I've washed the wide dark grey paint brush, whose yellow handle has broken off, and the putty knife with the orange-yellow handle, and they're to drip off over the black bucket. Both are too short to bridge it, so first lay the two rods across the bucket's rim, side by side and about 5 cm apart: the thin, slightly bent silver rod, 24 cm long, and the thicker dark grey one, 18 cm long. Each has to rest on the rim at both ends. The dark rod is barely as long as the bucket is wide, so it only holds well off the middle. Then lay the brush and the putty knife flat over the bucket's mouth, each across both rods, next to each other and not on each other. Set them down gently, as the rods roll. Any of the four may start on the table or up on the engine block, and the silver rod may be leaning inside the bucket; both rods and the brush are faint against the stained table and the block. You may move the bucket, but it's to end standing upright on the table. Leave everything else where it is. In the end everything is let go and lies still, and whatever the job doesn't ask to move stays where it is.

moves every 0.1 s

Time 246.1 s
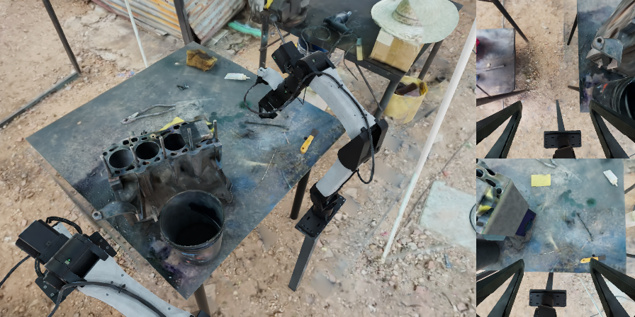C552 R525691452463588531563500578098 L409691321465588532566499575098

R501508508498499496484
R501516517496498492484
R502530532493495486477
R503536544492492483484
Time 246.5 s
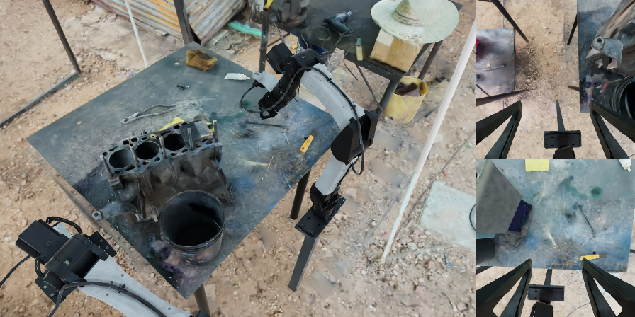C552 R525700457472594521561501579071 L409691321465588532566499575098

R504538552493489483477
R504539555494486484484
R505539555496483486476
R505540556496482487483
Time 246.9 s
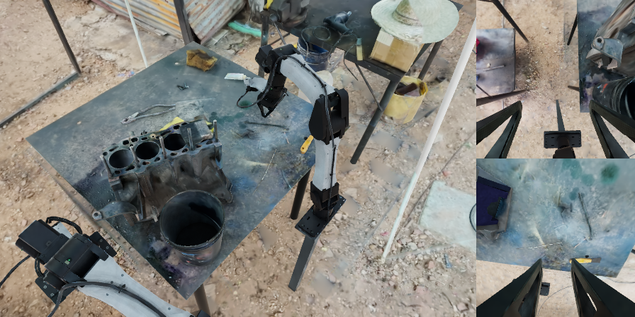C552 R525718474488599505552502585040 L409691321465588532566499575098

R506541556497481489492
R505543557498480491500
R506545555499480493500
R506547553500480495500
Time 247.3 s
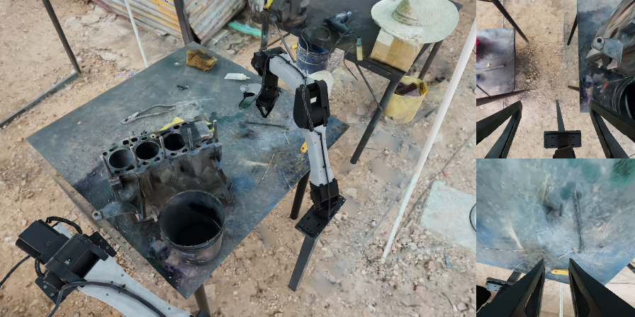C552 R527736490498600496537505593036 L409691321465588532566499575098

R505547547502482497500
R504547544503483498500
R503540532503487498500
R502536526504490499500
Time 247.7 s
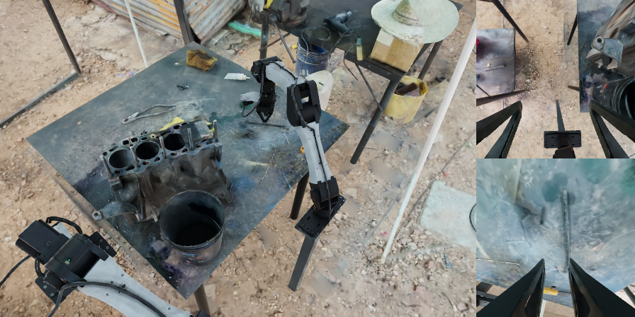C552 R527753502500600496523504597036 L409691321465588532566499575098

R502526517504493499500
R504522507501496499500
R505518502499498498500
R505513501
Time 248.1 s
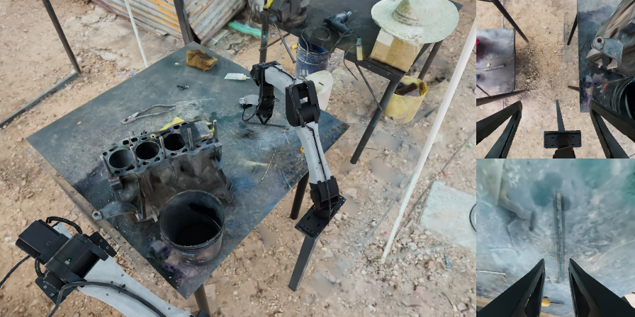C552 R527758504500600498519502598036 L409691321465588532566499575098

R504508502
R504506503
R504506503
R504505503
R504505503
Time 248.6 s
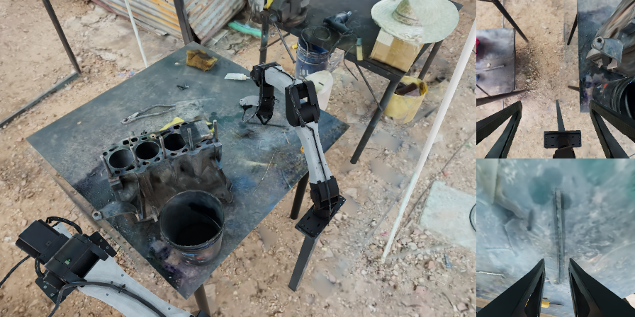C552 R528759504501600498519502598036 L409691321465588532566499575098

R503503502
R501502501
hold
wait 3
R500504502500499500500
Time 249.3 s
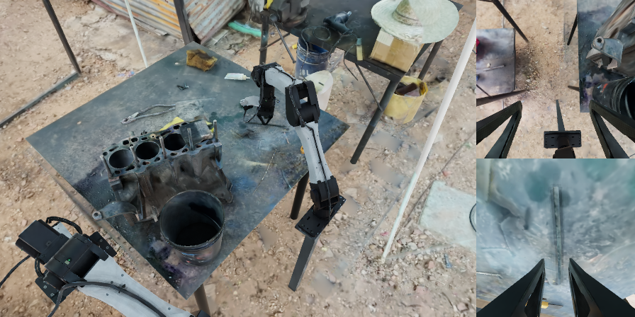C552 R528760505501600498519502598036 L409691321465588532566499575098

R500508504500497500500
R500512504
R500511503
R501508502
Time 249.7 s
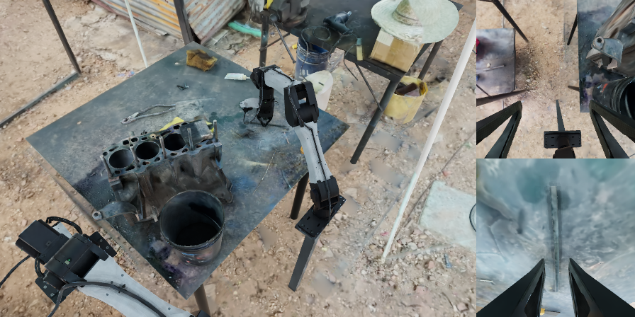C552 R528763506501600498517502599036 L409691321465588532566499575098

R501508500
R502509499
R502510498
R502508498
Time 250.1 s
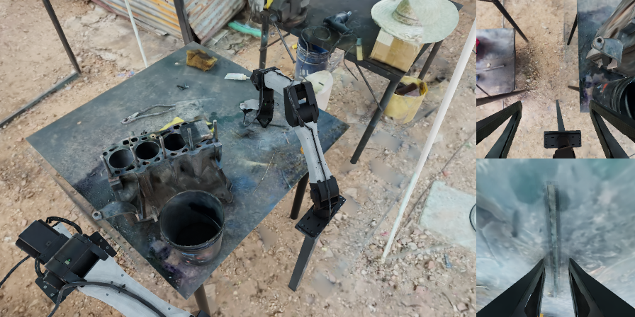C552 R528766506501600499516501599036 L409691321465588532566499575098

R502506498
R502504498
R502504498
R501504498
R502504498
R502504498
R502504498
R501504498
R502504498499499500464
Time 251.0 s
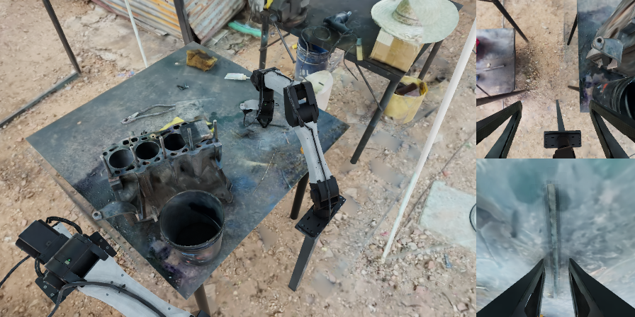C552 R528766507501600499516501599024 L409691321465588532566499575098

R502504498499499500464
R502504496498500500487
R501504496498500500494
R501504496498500500494
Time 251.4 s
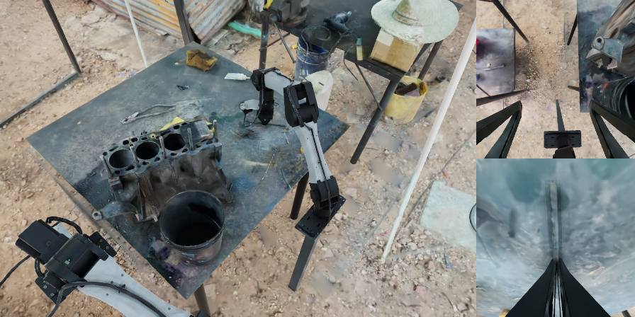C552 R528766507501600500515500599006 L409691321465588532566499575098

R502504496498500500494
R501491496
R501479495
R496458488500505500494
R489438487505509502494
R482420481509514503494
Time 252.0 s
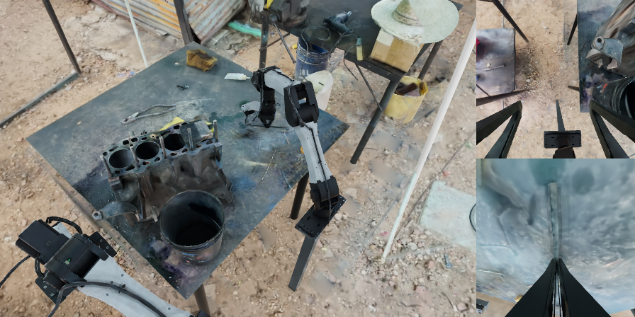C552 R530762500505599490520509598006 L409691321465588532566499575098

R475403477514516505494
R471398470517518507494
R472404464516519507494
R477416455513519508494
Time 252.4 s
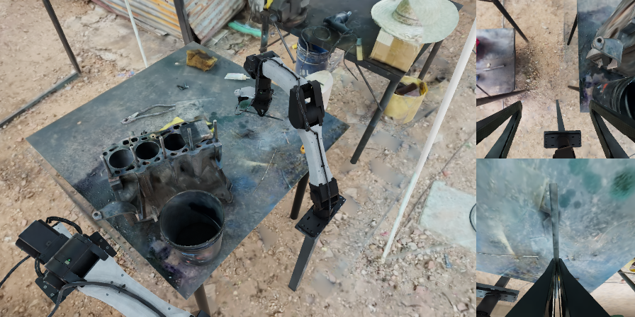C552 R521735490501600502532498595006 L409691321465588532566499575098

R479426450511518509494
R480430446510517510494
R481430444510516512494
R481431442510515514494
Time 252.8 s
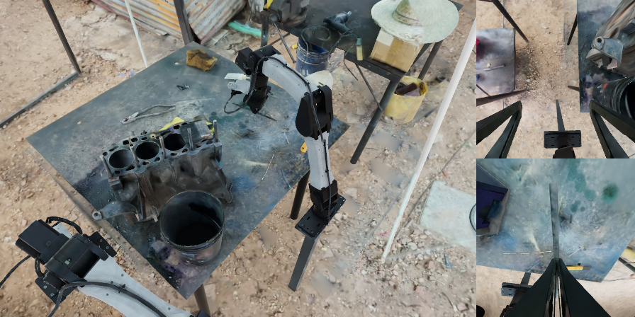C552 R514717474493599511544493590006 L409691321465588532566499575098

R482434440509514516494
R483437438507512518494
R483440436505511519494
R483443433502509520494
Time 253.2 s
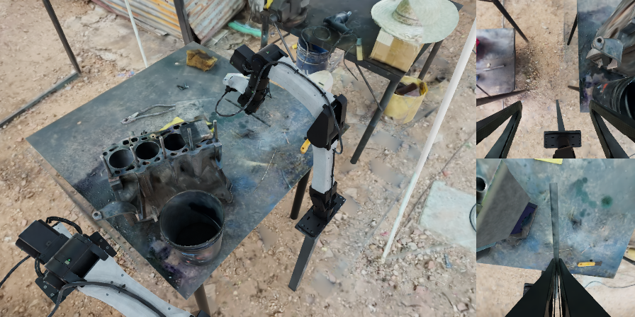C552 R507700455481596518550494586006 L409691321465588532566499575098

R482445432501508522494
R481446431498507524494
R481446429495506525494
R478455426490505522494
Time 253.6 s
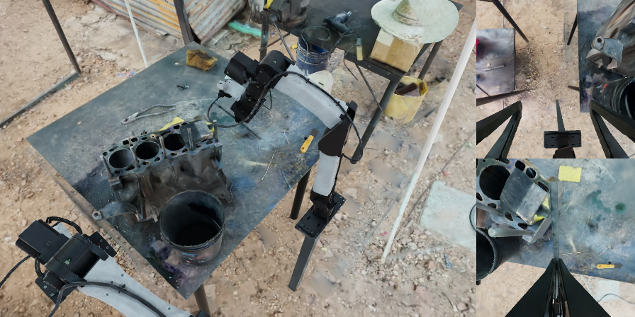C552 R498690433466592517551503586006 L409691321465588532566499575098

R476465424485504518494
R475479424482504511494
R474490426480506506494
R470505429479508500494
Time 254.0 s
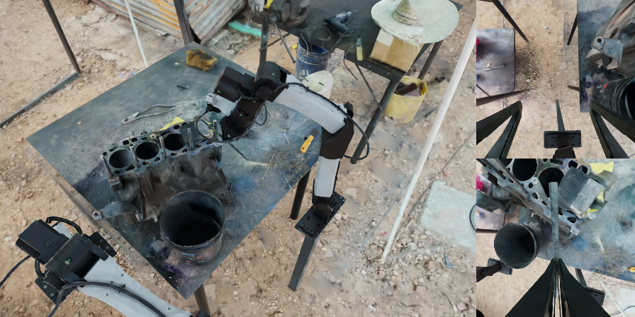C552 R488687409459591503549519585006 L409691321465588532566499575098

R470515431479511495494
R472522435481515492494
R474525438483518490494
R479530447487520488494
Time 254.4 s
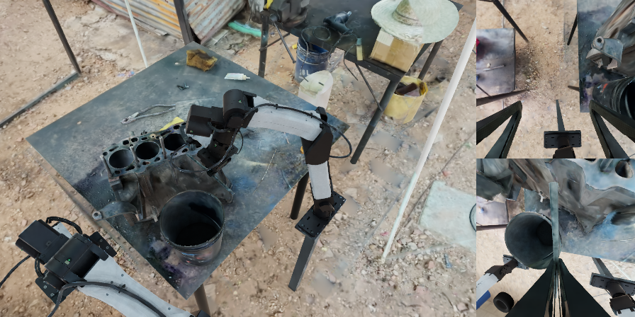C552 R478700388474596492560523576006 L409691321465588532566499575098

R482533454490520487494
R488531466493518489494
R492526475495515491494
R497517484497511494494
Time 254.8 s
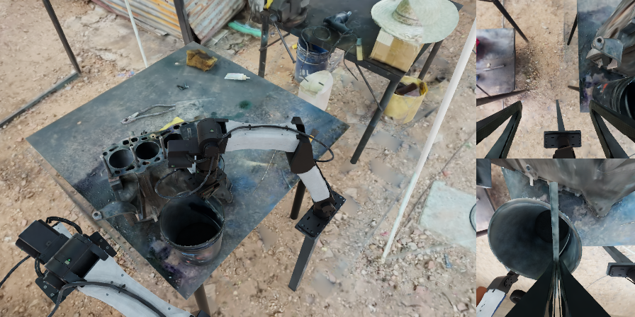C552 R474714379488599491574515566006 L409691321465588532566499575098

R499514490498508495494
R500507492499505497494
R501502493499503499494
R501497493
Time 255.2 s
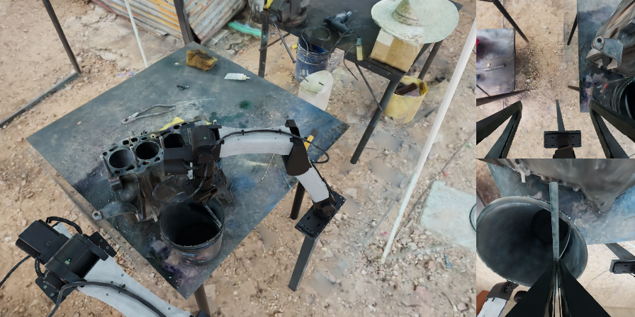C552 R473718378492599492577511562006 L409691321465588532566499575098

R502495494
R502495494
R502495494
R501495495
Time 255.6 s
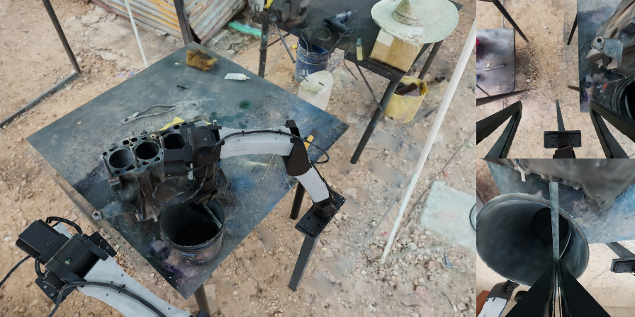C552 R473718377492599491578511562006 L409691321465588532566499575098

R501495497
R501495499
R501495499
R501495499
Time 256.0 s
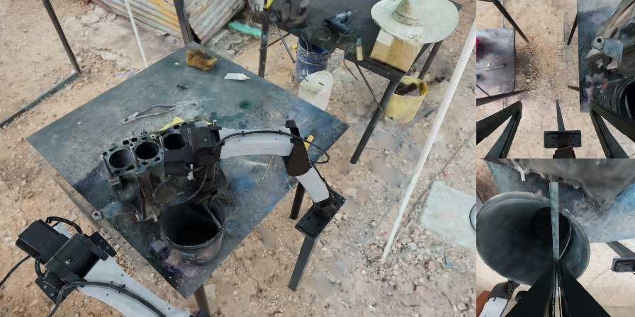C552 R474718377492599491578511561006 L409691321465588532566499575098

R500495500
R500495500
R500495500
R500496500
R500496500
R500496500
R500496500
R500496500
R500497500
R500498500
hold
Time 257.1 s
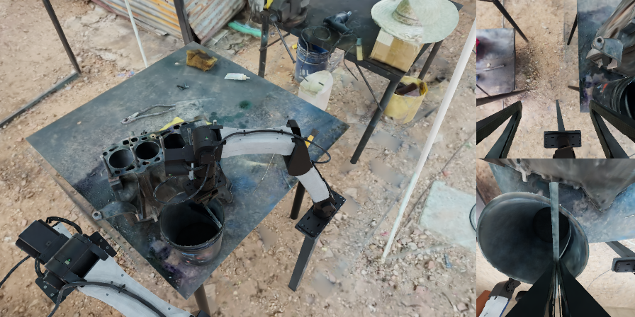C552 R474717377491599491578512561006 L409691321465588532566499575098

hold
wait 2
R502502500
R504504500
R505506500
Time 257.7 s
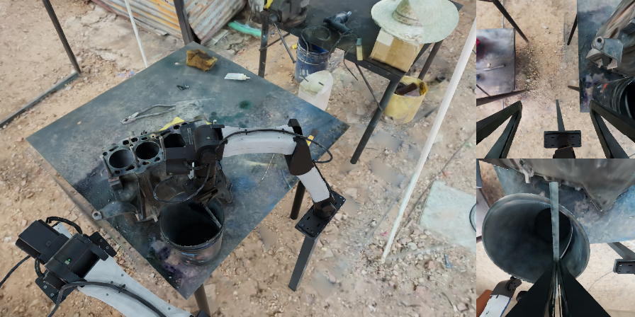C552 R473716377489599491578514561006 L409691321465588532566499575098

R506509501
R504513501
R504515501500500497494
R504514501500500497494
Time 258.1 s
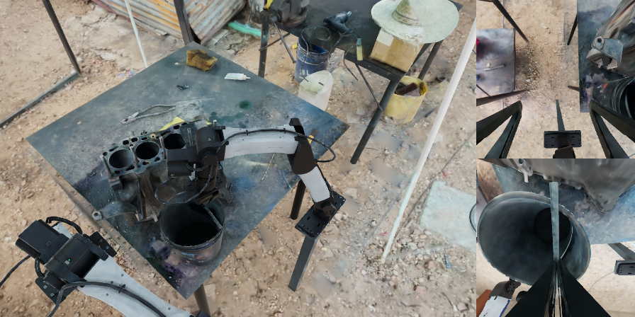C552 R474718376489599491578514561006 L409691321465588532566499575098

R504513501
R504513501
R504513501
R505513501
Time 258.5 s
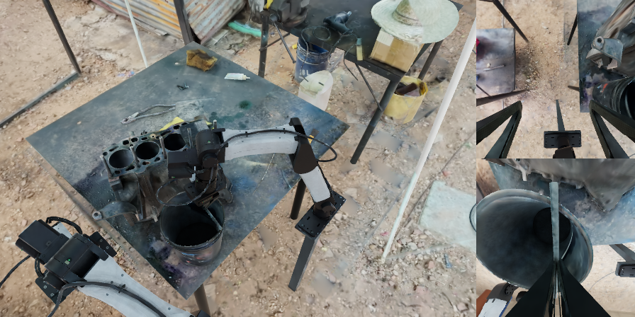C552 R474720376489599490578515561006 L409691321465588532566499575098

R504511501
R504510502501500497494
R504510502501500497494
R504510502501500496494
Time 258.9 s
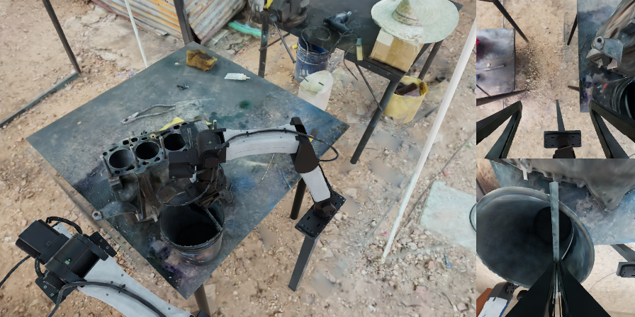C552 R474720376488599489578516561006 L409691321465588532566499575098

R504510502501500496494
R504510502501500496494
R504510502501500496494
R500500500500500500494
hold
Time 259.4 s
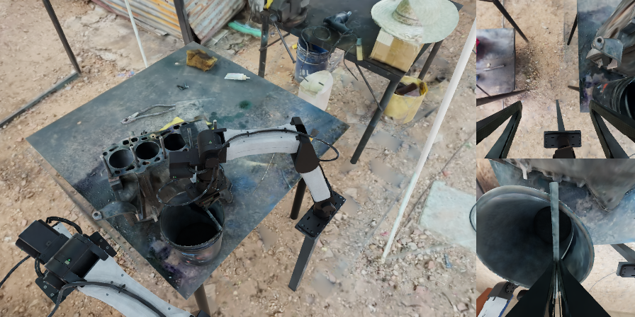C552 R474720376488599489578516561006 L409691321465588532566499575098

hold
hold
R500500500500500500516
R500500500500500500516
R500500500500500500512
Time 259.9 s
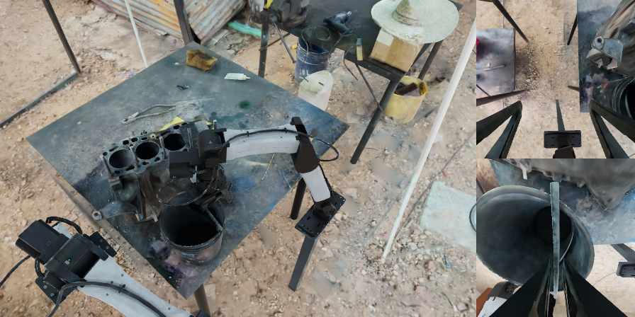C552 R474720376488599489578516561021 L409691321465588532566499575098

hold
hold
hold
R500490500
R500479500
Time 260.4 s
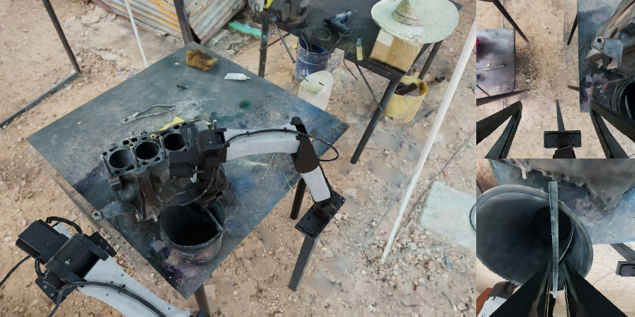C552 R475719376489599489578515561021 L409691321465588532566499575098

R502469506501505503500
R502469511502510505500
R516483527504521502500
R526486540507530502500
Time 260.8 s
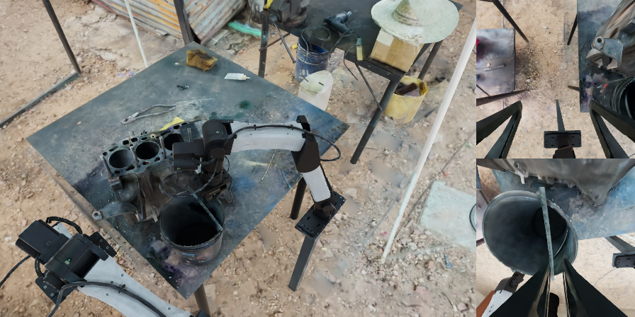C552 R480712379489599492583514554021 L409691321465588532566499575098

R540495554509537501500
R545505562510541501500
R546517566509540499506
R546523566507538498506
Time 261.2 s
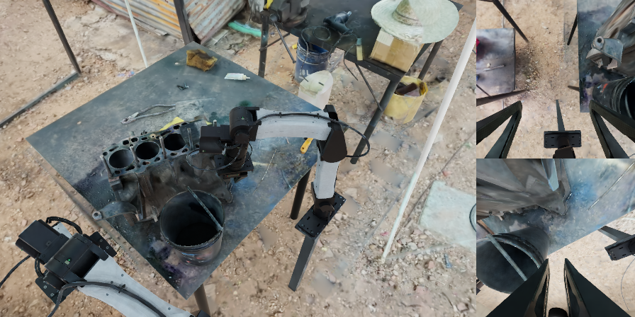C552 R495714397488599503597511520025 L409691321465588532566499575098

R544529564505533498506
R543532562503529497500
R542536560501525496505
R541539559499522495500
